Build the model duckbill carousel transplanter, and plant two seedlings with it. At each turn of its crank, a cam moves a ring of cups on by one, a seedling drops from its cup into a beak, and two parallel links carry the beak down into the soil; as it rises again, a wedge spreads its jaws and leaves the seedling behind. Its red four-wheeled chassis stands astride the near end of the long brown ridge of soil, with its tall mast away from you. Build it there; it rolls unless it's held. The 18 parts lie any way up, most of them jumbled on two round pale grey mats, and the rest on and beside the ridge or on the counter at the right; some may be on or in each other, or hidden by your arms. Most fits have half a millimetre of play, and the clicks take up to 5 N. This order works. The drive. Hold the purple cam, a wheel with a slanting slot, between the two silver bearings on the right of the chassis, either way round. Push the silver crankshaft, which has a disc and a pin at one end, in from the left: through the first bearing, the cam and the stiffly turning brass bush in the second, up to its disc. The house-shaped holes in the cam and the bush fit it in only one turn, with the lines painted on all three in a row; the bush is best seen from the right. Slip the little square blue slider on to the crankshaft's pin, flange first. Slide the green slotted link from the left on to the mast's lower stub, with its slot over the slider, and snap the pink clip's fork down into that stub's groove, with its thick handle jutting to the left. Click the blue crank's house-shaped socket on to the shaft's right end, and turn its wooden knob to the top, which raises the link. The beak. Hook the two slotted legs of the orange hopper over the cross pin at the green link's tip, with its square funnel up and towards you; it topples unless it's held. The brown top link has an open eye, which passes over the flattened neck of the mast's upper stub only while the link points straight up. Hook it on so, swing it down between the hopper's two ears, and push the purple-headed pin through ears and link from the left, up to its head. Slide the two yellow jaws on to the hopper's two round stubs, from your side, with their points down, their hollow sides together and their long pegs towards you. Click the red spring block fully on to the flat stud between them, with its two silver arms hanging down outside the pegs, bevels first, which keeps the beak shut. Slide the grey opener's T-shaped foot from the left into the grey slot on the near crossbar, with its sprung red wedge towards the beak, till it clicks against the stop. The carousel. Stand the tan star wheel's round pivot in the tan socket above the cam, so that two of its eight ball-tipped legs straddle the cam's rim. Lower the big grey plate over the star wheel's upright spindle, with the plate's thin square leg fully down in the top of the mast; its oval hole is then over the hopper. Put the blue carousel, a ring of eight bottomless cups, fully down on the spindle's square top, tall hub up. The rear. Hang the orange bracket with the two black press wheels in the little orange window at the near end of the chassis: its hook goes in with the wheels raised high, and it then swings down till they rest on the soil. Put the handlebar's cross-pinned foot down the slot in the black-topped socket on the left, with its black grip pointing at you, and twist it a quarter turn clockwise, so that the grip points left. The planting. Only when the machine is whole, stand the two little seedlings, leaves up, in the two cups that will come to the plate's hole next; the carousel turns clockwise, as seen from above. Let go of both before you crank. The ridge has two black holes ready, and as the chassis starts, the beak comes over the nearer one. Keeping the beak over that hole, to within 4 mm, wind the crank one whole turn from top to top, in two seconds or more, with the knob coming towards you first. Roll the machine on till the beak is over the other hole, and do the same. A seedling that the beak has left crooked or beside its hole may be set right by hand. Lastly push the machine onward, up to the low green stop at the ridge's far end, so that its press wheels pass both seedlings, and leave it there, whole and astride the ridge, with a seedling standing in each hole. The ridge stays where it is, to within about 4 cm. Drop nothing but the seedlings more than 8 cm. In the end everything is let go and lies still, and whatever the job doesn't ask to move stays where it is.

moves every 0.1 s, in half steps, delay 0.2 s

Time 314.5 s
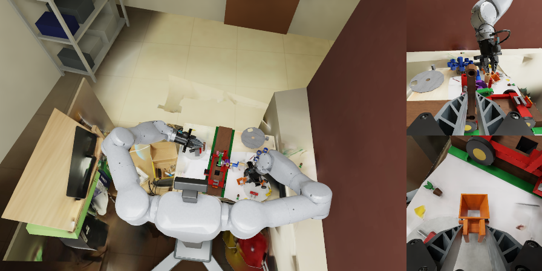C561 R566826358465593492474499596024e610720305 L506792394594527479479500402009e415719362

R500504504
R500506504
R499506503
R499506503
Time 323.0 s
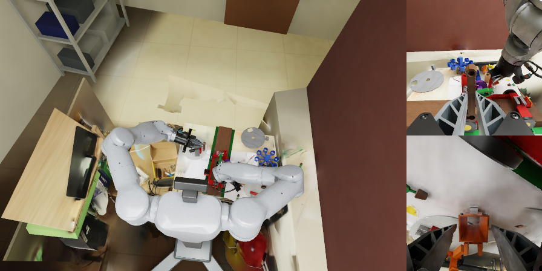C561 R559830358544589511471502596045e596735329 L506792394594527479479500402009e415719362

R502506499
R502506499e496494506
R502504499e497492508
R503500503
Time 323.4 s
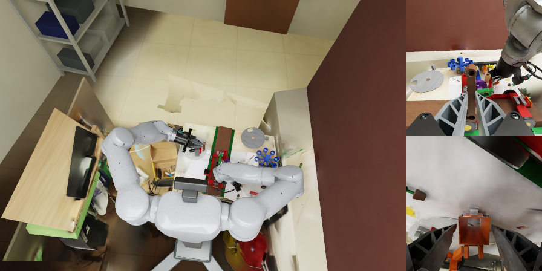C561 R560831357544589511471503596045e596736328 L506792394594527479479500402009e415719362

hold
R501500502500500500460
R501500502500500500460
R501500502500498500465
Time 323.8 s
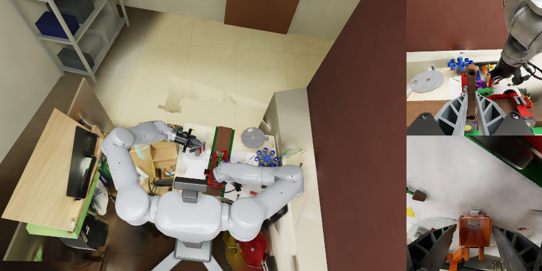C561 R560832357544589510471503596040e596735329 L506792394594527479479500402009e415719362

R501500502500498500465
R500500500500500500465
hold
hold
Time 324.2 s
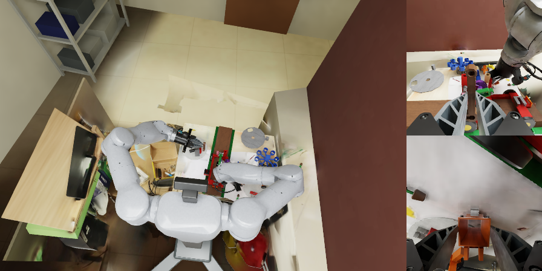C561 R560832357543589511471503596036e596734329 L506792394594527479479500402009e415719362

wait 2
R500474500
R500448500
R500422504497486503490
R502410505493474510490
R502410504492470510490e535424467
R502414505492470510490e528424465
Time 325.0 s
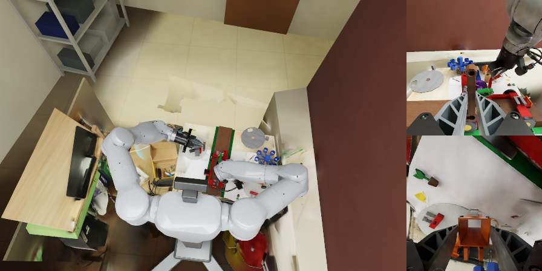C561 R560821357541591511463505593036e599728327 L506792394594527479479500402009e415719362

R502422510493466510490
R500432511494468511490
R496450506492470512490
R495460509492470512490e513466470
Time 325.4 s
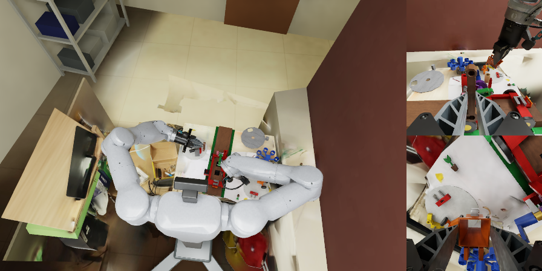C561 R559805357531594512441509581036e605716320 L506792394594527479479500402009e415719362

R490470507490468511490e505466482
R488470512492468510490
R476472515492470510490
R468470517492470510490
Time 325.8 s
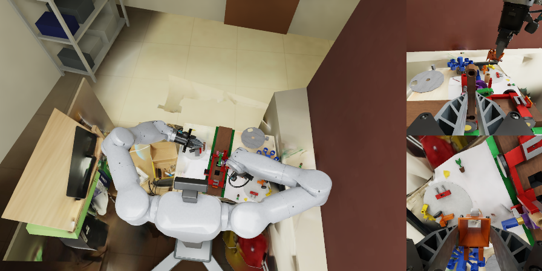C561 R557798357519598510423509563036e607711314 L506792394594527479479500402009e415719362

R468478517495474509490
R472486515496482506490e486472524
R473488512495486504490e484468527
R476486515498486501490
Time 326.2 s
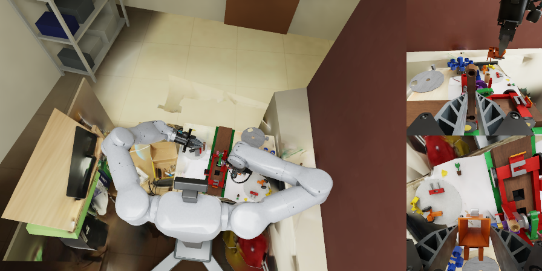C561 R551794360510599506412506547036e606708316 L506792394594527479479500402009e415719362

R476488511497486503490
R474494510497488503490
R473498512499490503490
R469500509497488503490e476478530
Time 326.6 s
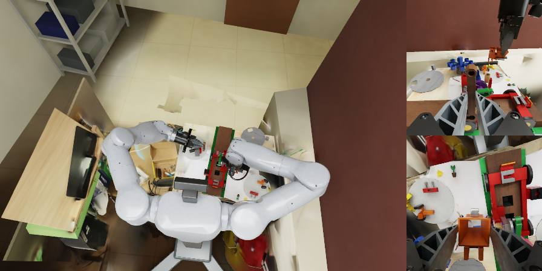C561 R546792362507600504408505539036e603704320 L506792394594527479479500402009e415719362

R469502509495490504490e476476530
R475500513498490501490
R473500512498490501490
R471500509496488502490
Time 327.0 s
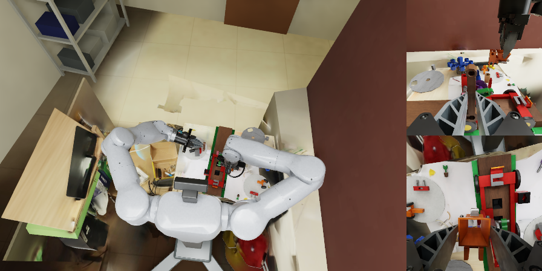C561 R540792364504600503405503532036e600701325 L506792394594527479479500402009e415719362

R480502505496492502490
R482508504498496501490
R478512505499494503490
R475512507499494503490e479492522
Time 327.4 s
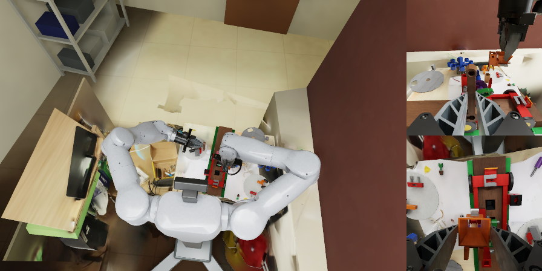C561 R536792365504600501404503527036e597700329 L506792394594527479479500402009e415719362

R478510505498494501490e478492523
R483508506497494499490
R483508506498494501490
R482510504
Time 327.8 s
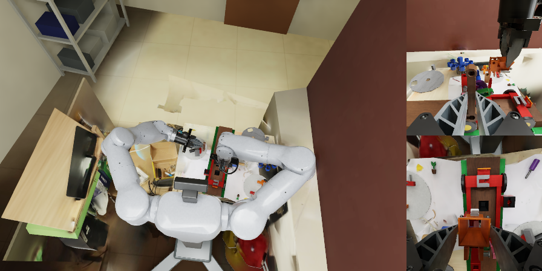C561 R532794367502600500403502524036e593699334 L506792394594527479479500402009e415719362

R484508503498496501490
R486508504498496501490
R490504502
R493506499
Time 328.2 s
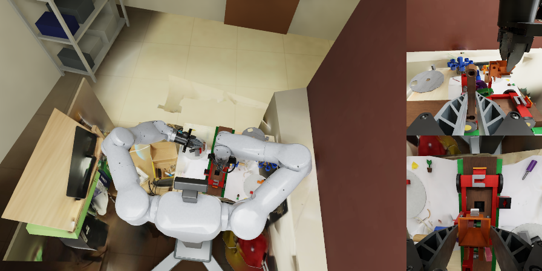C561 R529796368502600499402502521036e591700336 L506792394594527479479500402009e415719362

R495510498
R497512499
R498512501
R497510499
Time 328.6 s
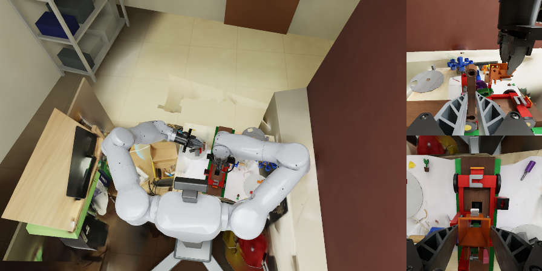C561 R527797368501600499402501520036e590700337 L506792394594527479479500402009e415719362

R499510498500498500490
R499510498
R499508498
R499508498
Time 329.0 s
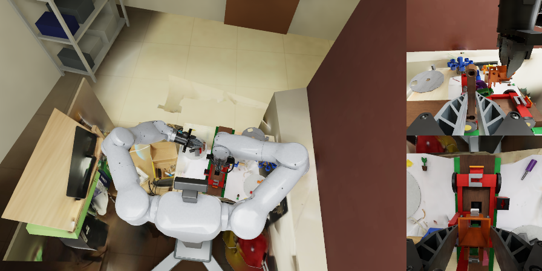C561 R527799368501600499402501520036e589701338 L506792394594527479479500402009e415719362

R499508498
R499508498
R500508500
R500508500
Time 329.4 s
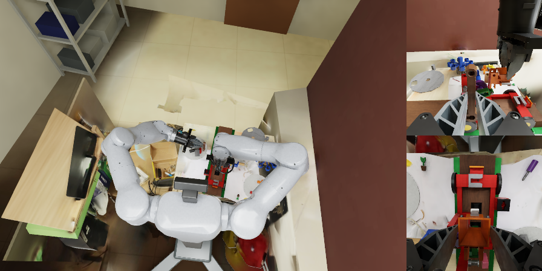C561 R527800368501600499402501520036e589702338 L506792394594527479479500402009e415719362

R499508498
R497508499
R497508499
R499506498
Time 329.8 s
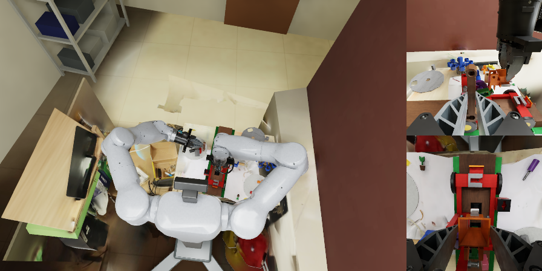C561 R527801368501600499402501520036e589702339 L506792394594527479479500402009e415719362

R500504500
hold
hold
hold
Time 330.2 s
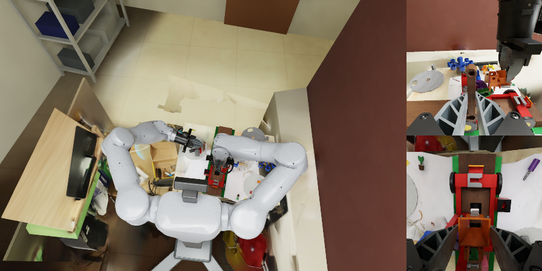C561 R527802368501600499402501520036e588703339 L506792394594527479479500402009e415719362

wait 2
R499502498
R499504498
R500506500
R500506500
R502506499
R502506499
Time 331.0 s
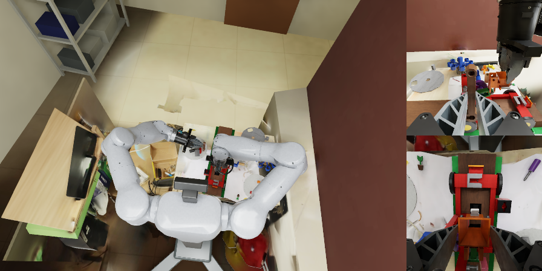C561 R527803368501600499402501519036e588703339 L506792394594527479479500402009e415719362

R500506500
R500506500
R500506500
R500506500
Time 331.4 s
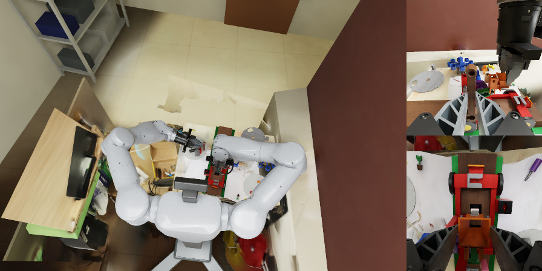C561 R527804368501600499402501519036e588704340 L506792394594527479479500402009e415719362

R501506502
R501506502
R500506500
R500504500
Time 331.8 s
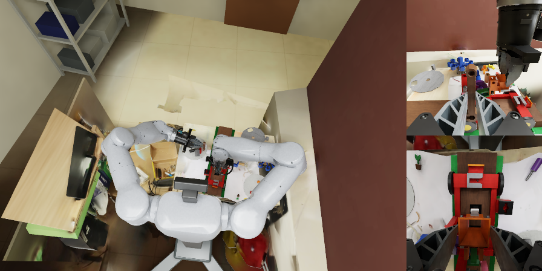C561 R527805368501600499402501519036e588704340 L506792394594527479479500402009e415719362

R500504500
R501506502
R502506499
R502506499
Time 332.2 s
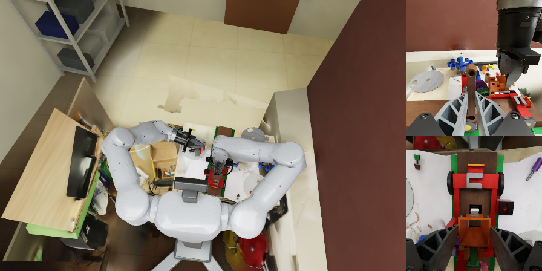C561 R527806368501600499402501519036e588705340 L506792394594527479479500402009e415719362

R500506500
R500506500
R501506502
hold
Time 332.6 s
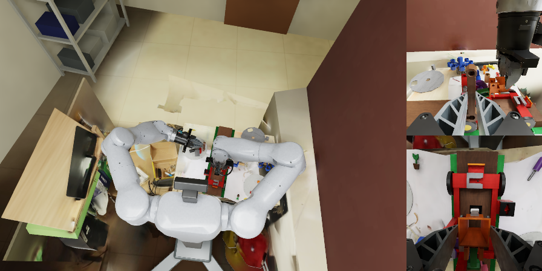C561 R527807368501600499402501519036e588705340 L506792394594527479479500402009e415719362

hold
R500500500
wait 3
L512504497
L524506494
L530506489
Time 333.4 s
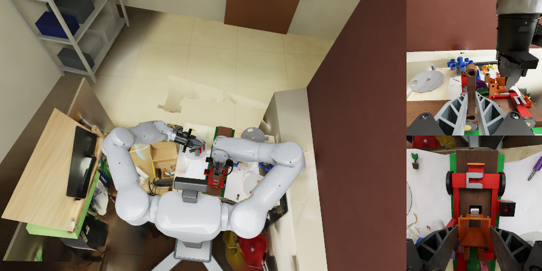C561 R527807368501600499402501519036e587705341 L507792395594527480479500402009e416719362

L529506487
L529506487
L530506489
L532506488
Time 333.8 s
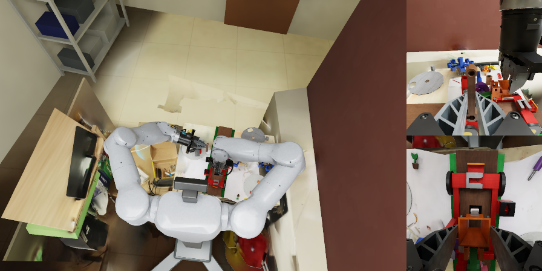C561 R527807368501600499402501520036e587705341 L512793394594527480479500402009e418720363

L532506488
L531506486
L531506486
L527506488
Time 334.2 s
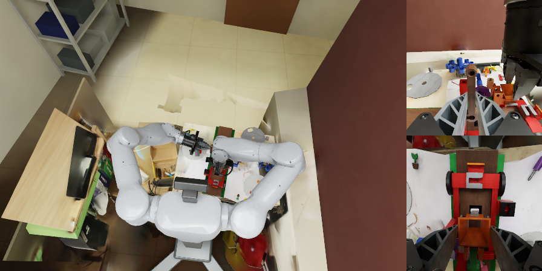C561 R527807368501600499402501520036e587705341 L517794392594527480479500402009e421721364

L526506489e507512501
L526506490e507514501
L527502492
L525504491
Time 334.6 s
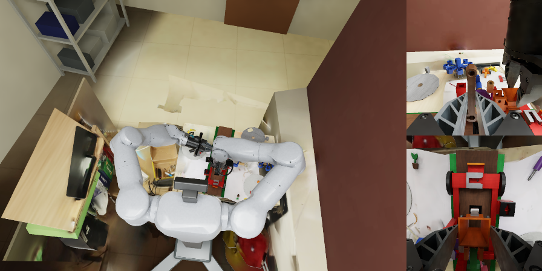C561 R527807368501600499402501520036e587705341 L522796390594527479479500402009e423722365

L521504493
L519504494
L517504494499500498492
L517504494
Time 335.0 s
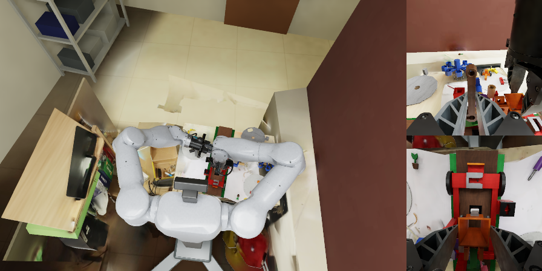C561 R527807368501600499402501520036e587705341 L526797389594527479479500402009e425723365

L515504495
L514500498
L509504500
L504508500
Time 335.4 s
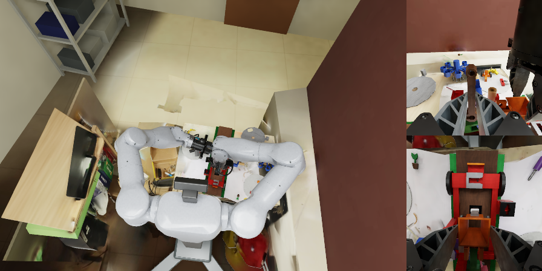C561 R527807368501600499402501520036e587705341 L529797388594526479479499402009e427725366

L503508501
L504508500
L504508500
L504508500
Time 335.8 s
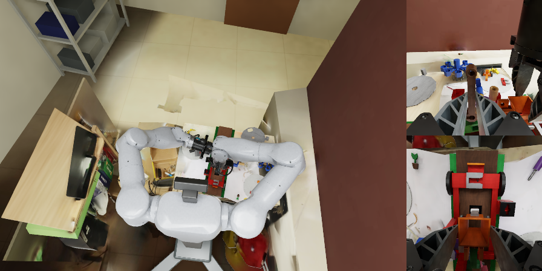C561 R527807368501600499402501520036e587705341 L530799389594526480479499402009e428726366

L504506500
L504506500
L504506500
L504508500
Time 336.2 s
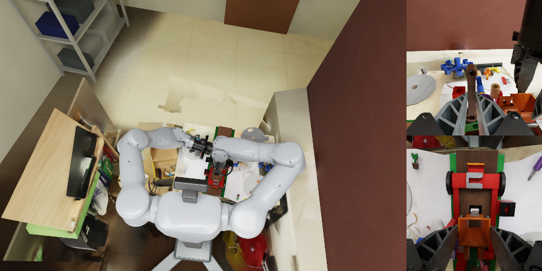C561 R527807368501600499402501520036e587705341 L530800389594526480479499402009e429727366

L504508500
L504506500
L504502498
hold
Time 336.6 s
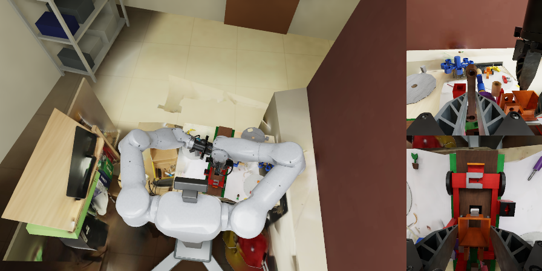C561 R527807368501600499402501520036e587705341 L530802389594526480479499402009e430728366

hold
hold
hold
L504500498
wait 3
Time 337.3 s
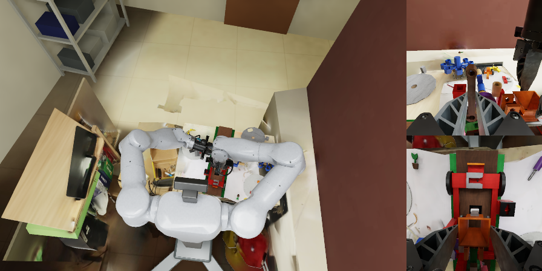C561 R527807368501600499402501520036e587705341 L531802389594526479479499402009e430729366

L500502504
L501502508
L502500510
L502500510
L501500506
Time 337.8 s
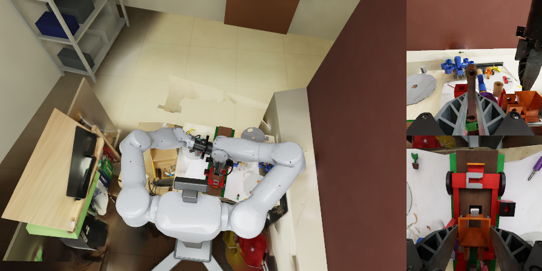C561 R527807368501600499402501520036e587705341 L531802390594526479479499402009e431729366

L501500506
L501498508
L502498510
L502500510
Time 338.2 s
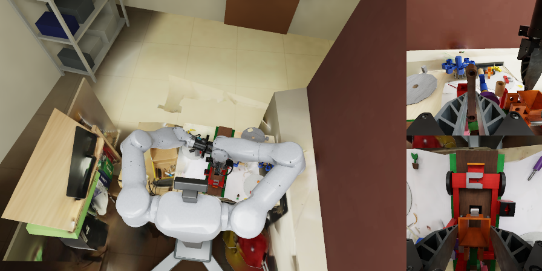C561 R527807368501600499402501520036e587705341 L531802391594526479478499402009e432730366

L501500508
L502500510
L501500513
L500500500500500500492
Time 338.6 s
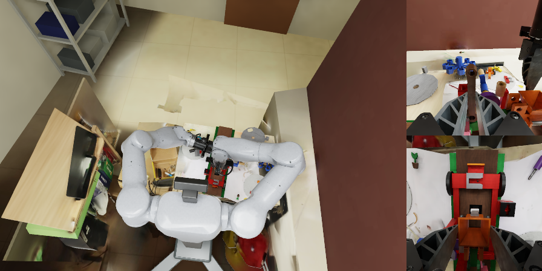C561 R527807368501600499402501520036e587705341 L531802392594526478478499402009e432731366

hold
hold
hold
hold
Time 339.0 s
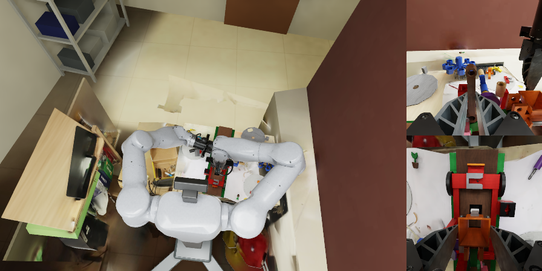C561 R527807369501600499402501520036e587705341 L532802392594526478478499403009e432731366

L499500498
L498500495
L497500493
L496500491
L498500495
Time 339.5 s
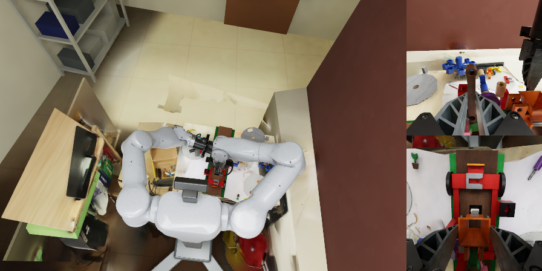C561 R527807368501600499402501520036e587705341 L531802391594526479478499402009e432731366

hold
hold
hold
hold
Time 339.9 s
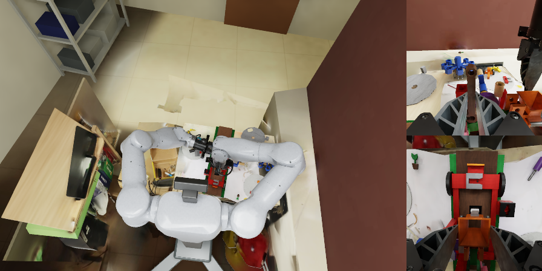C561 R527807368501600499402501520036e587705341 L531802390594526479478499402009e431730366

L497498497501498497492
L495496498500496496492
L495498498
hold
L500502504
L500500509
